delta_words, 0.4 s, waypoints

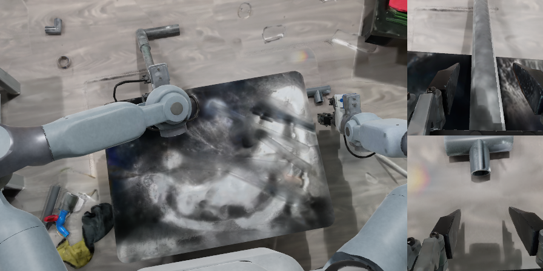R 426 1327 380, -5 91 41, 99 0 13, 55. L -122 1063 362, -17 90 40, 96 7 26, 57. Camera 1381, 0 97 22, 100 0 0

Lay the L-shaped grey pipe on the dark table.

R near 1 tipaway 0 open 1 L down 12 near 9 tipaway 0 close 45
